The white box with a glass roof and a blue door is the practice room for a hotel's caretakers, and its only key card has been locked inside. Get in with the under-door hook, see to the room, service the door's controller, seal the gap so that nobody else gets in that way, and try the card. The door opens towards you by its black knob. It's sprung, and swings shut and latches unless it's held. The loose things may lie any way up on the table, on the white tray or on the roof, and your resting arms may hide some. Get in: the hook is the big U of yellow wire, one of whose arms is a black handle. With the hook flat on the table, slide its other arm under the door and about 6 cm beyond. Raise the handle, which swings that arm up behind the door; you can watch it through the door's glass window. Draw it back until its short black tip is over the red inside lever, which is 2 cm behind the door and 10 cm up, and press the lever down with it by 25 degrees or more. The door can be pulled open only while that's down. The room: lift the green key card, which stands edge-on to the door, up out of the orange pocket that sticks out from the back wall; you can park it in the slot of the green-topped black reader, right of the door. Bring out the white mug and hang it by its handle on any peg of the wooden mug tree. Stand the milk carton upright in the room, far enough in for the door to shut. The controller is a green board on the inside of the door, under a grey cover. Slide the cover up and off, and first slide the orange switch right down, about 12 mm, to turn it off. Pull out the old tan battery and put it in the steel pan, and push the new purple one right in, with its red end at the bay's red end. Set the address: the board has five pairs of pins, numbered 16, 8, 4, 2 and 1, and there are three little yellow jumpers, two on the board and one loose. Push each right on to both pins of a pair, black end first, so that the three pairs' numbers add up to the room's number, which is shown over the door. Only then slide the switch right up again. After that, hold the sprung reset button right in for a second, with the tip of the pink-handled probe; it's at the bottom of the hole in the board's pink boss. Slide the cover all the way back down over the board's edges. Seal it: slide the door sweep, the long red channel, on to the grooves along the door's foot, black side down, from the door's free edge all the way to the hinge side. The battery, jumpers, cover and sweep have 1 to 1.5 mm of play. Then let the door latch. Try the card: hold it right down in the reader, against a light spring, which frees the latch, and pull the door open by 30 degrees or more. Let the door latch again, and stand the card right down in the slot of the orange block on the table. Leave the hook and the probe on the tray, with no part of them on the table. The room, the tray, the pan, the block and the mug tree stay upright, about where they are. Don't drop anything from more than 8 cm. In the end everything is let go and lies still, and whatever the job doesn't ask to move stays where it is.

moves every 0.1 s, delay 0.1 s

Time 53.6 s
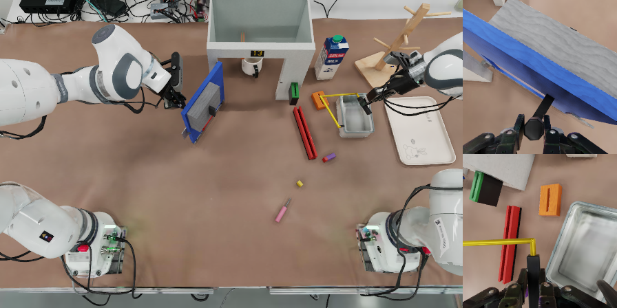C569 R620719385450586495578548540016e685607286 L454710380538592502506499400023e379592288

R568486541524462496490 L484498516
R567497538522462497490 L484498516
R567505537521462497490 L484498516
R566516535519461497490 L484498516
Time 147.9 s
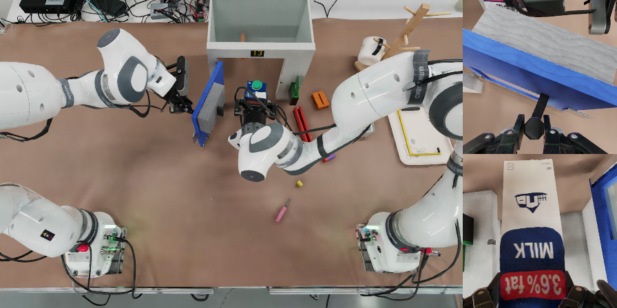C569 R518712391508532595401495510069e607615326 L460710375542591499503497400023e380592288

R503502502499500495490 L488500508
R503502501499500495490 L488500508
R503502501499500495490 L488500508
R503501501499500495490 L488500508
R503502501499500495490 L488500508
R503502501499500495490 L488500508
R503502500499500495490 L488500508
R503502500499500495490 L488500508
R503502501499500495490 L488500508
R503502501499500495490 L488500508
R503502501500500495490 L488500508
R504503512499500495490 L488500508
R506504523499500495490 L488500508
R508506540498500495490 L488500508
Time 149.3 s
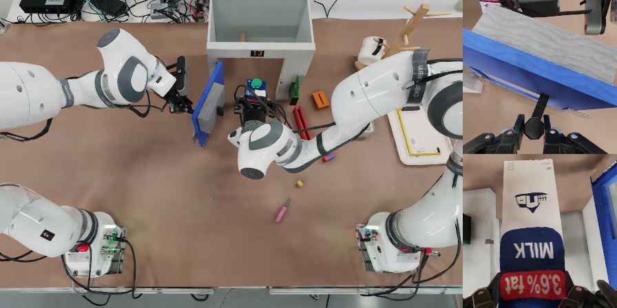C569 R518712394508531595401496510069e608616328 L460710375542591499503497400023e380592288

R510508554497500495490 L488500508
R511510562496501496490 L488500508
R511512565496501496490 L488500508
R510513565496501496490 L488500508
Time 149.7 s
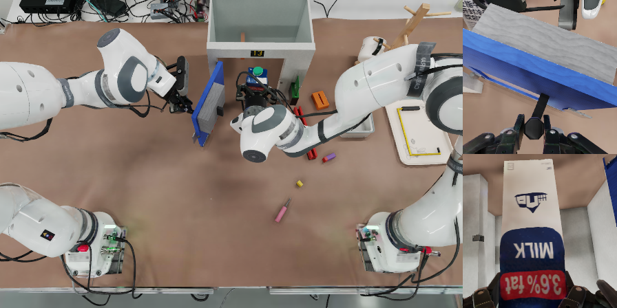C569 R520713408508532594401496510069e610618330 L460710375542591499503497400023e380592288

R508513563495500496490 L488500508
R507513562495500496490 L488500508
R506512562496500496490 L488500508
R506512558496501496490 L488500508
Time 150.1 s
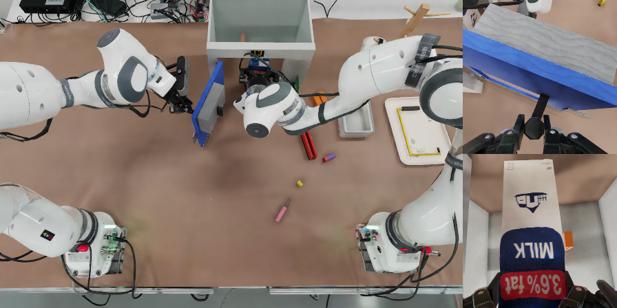C569 R524715429508535593401497510069e613624337 L460710375542591499503497400023e380592288

R505512553496501497490 L488500508
R503512542497500497490 L488500508
R502511533498500497490 L488500508
R502511527498500496490 L488500508
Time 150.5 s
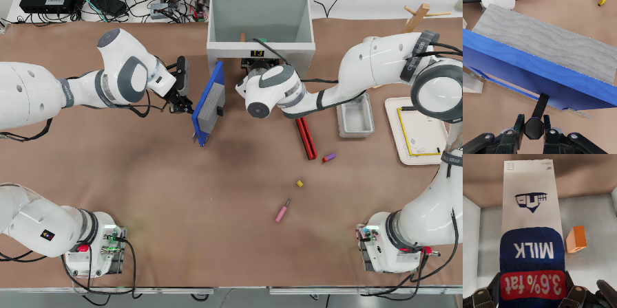C569 R525717442509536593401497511069e614629341 L460710375542591499503497400023e380592288

R502511524498500496490 L488500508
R501510518498499496490 L488500508
R500510512499499497490 L488500508
R500510506499499497490 L488500508
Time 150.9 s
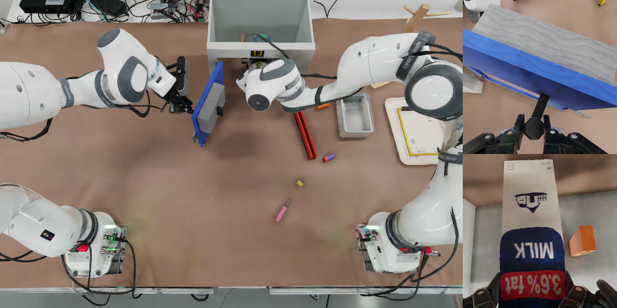C569 R526719449509537592401497511069e614633344 L460710375542591499503497400023e380592288

R500510503499500497490 L488500508
R500508501499500496490 L488500508
R500506501499500496490 L488500508
R500504501500500496490 L488500508
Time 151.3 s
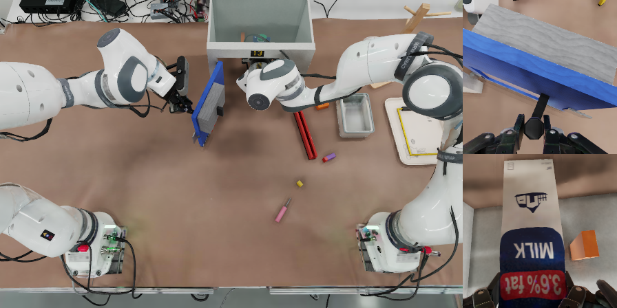C569 R526720450509538592401497511069e614635344 L460710375542591499503497400023e380592288

R500504501500500497490 L488500508
R500504501500500497490 L488500508
R500504501500500497490 L488500508
R500504501499500497490 L488500508
R500504501499500497490 L488500508
R500504501499500497490 L488500508
R500504501499500497490 L488500508
R501504501499500497490 L488500508
R501504501 L488500508
R502504500 L488500508
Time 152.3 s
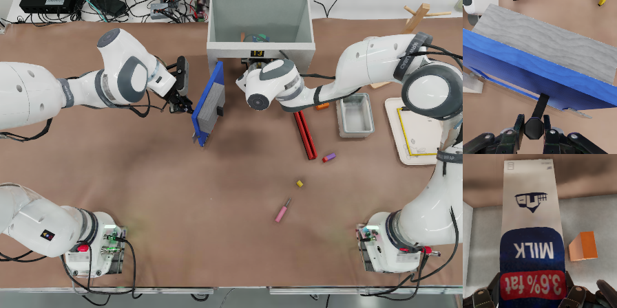C569 R525720450509538592401498510069e614635344 L460710375542591499503497400023e380592288

R502504500 L488500508
R502504500 L488500508
R502505500 L488500508
R502507500 L488500508
R502507500500501498515 L488500508
R503507500500501499515 L488500508
R503507500499501499515 L488500508
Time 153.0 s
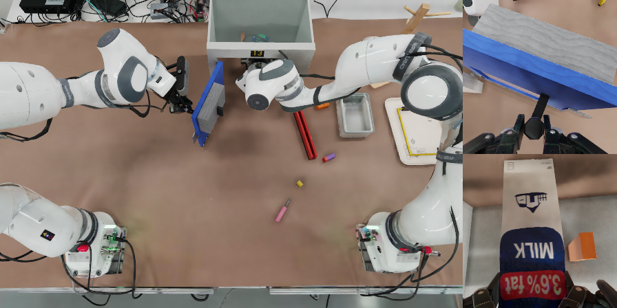C569 R525721450509537592400499510071e613635344 L460710375542591499503497400023e380592288

R503506500499501499511 L488500508
R502503500 L488500508
L488500508
L488500508
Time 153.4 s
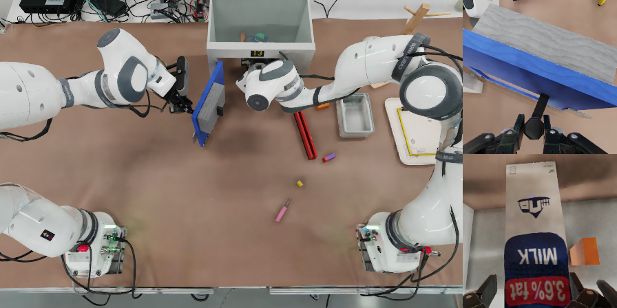C569 R525722450509538592401499510084e613636345 L460710375542591499503497400023e380592288

L488500508
L488500508
L488500508
L488500508
R500500493 L488500508
R500499487 L488500508
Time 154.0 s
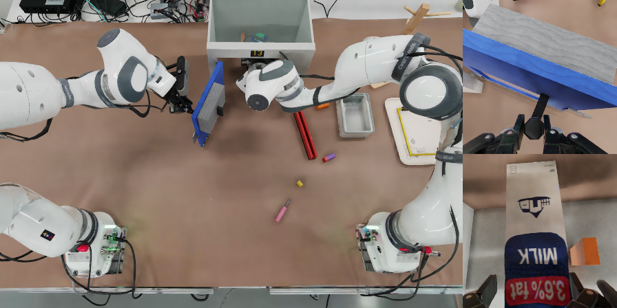C569 R525722450509538592401500510084e613636345 L460710375542591499503497400023e380592288

R500499481 L488500508
R500499476 L488500508
R502498472 L488500508
R504497470 L488500508
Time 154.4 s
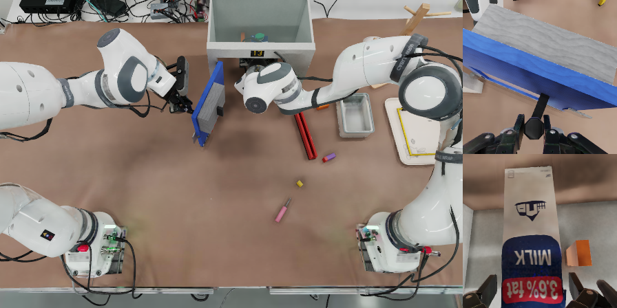C569 R523722447509538592400501509084e612636344 L460710375542591499503497400023e380592288

R506496469 L488500508
R508494469 L488500508
R509492464 L488500508
R509491459 L488500508
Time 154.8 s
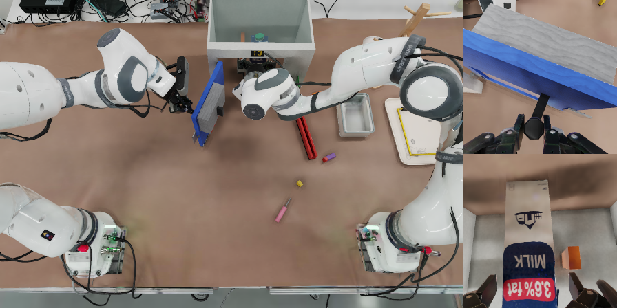C569 R521723440509538592400501509084e612634343 L460710375542591499503497400023e380592288

R508490447 L488500508
R507489436 L488500508
R506488428 L488500508
R507487424 L488500508
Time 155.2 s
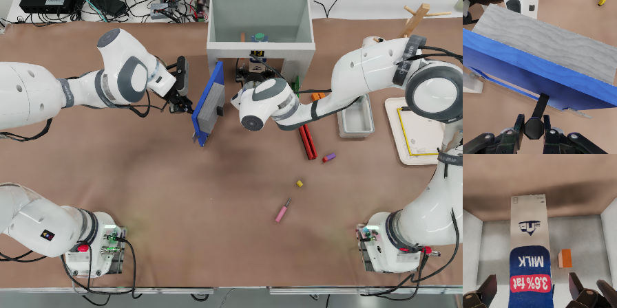C569 R520723429509539592400501509084e611630341 L460710375542591499503497400023e380592288

R509487427 L488500508
R510487431 L488500508
R512488440 L488500508
R513489448 L488500508
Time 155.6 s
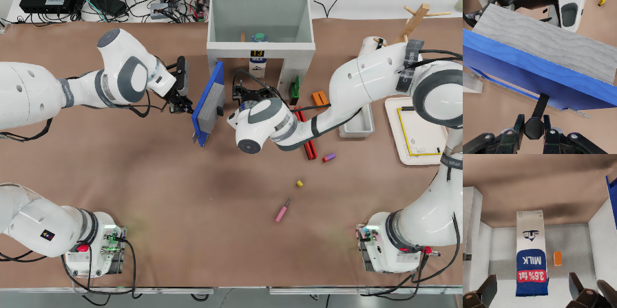C569 R517721407509539592400501509084e609624335 L460710375542591499503497400023e380592288

R513490460 L488500508
R514491469502502501500 L488500508
R514492480502502501500 L488500508
R515493488502502501500 L488500508
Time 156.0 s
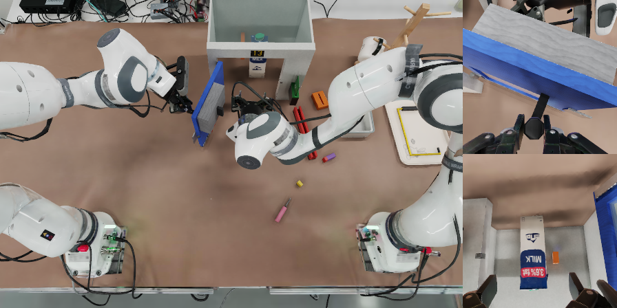C569 R516720398509539592400501509084e608621332 L460710375542591499503497400023e380592288

R514494492 L488500508
R514494494 L488500508
R514494494 L488500508
R514494494 L488500508
R514494494 L488500508
R514494494 L488500508
R514494494 L488500508
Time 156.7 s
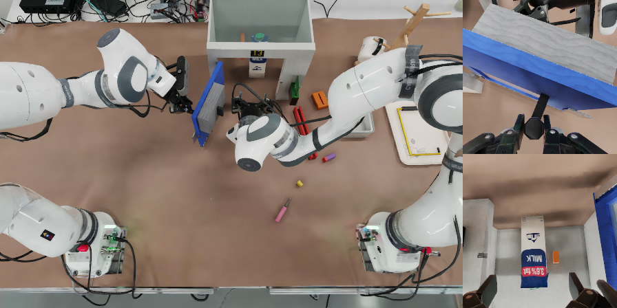C569 R517719397509538592400501509084e607620332 L460710375542591499503497400023e380592288

R512494494 L488500508
R509494496 L488500508
R506496498 L488500508
R503499500 L488500508
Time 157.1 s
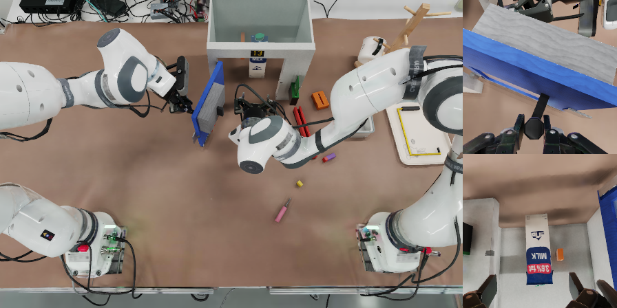C569 R519718395510537592401500510084e608618330 L460710375542591499503497400023e380592288

R502501501 L488500508
R501502501 L488500508
R501502501 L488500508
R500502501 L488500508
R500502501 L488500508
L488500508
L488500508
L488500508
R499502500 L488500508
R499502500 L488500508
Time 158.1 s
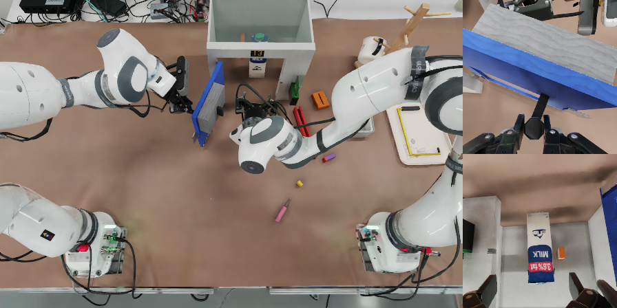C569 R520717395510537592401500511084e608617329 L460710375542591499503497400023e380592288

R508497493497505500460 L495500504501495502490
R518493486494509501460 L502500500501491503490
R534481474491517501460 L508500496502488504490
R546469466489523500463 L512499493502487505490
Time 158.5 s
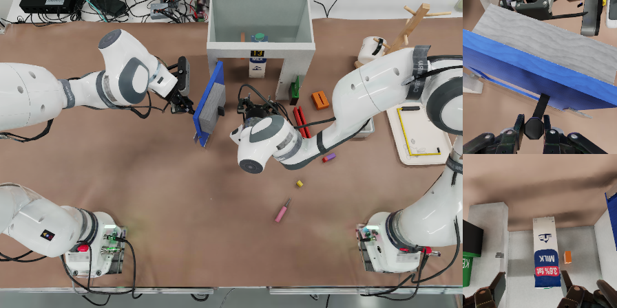C569 R523719393516542589401500517059e609616329 L461710375542591500506497400023e380592287

R556461459488526500479 L512499493502488505490
R560458456487527499486 L512499494502489505490
R563458456487528499500 L511499495502490504490
R566459457486529498500 L510499495502492503490
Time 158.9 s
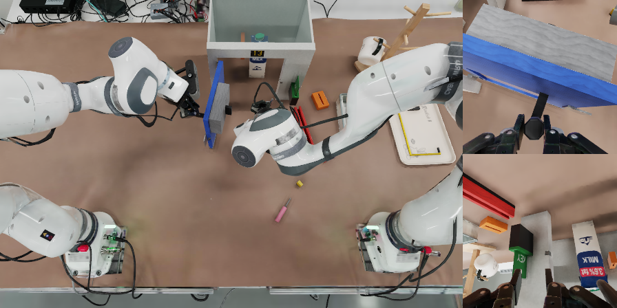C569 R539710379539555574411504545030e614609322 L467710372539592504517498401023e381592286

R565460457485530498500 L509499496502494503490
R563460456484531498500 L508499497502496503490
R556462453484532498500 L505499498502497502490
R549463452484533499500 L503499499501498502490
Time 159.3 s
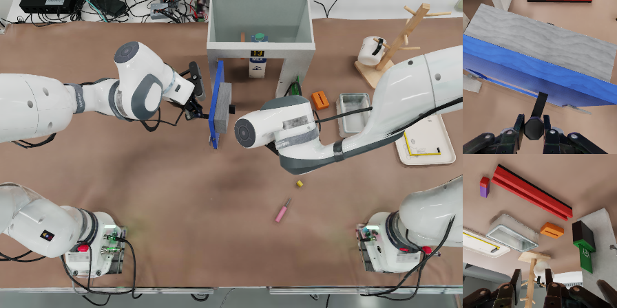C569 R559700363561565546431514571030e622601312 L469710370538592507522498403023e382592286

R538465449484535499500 L502499499
R529466447485538500500
R518469444486540500500
R510471443486541500500
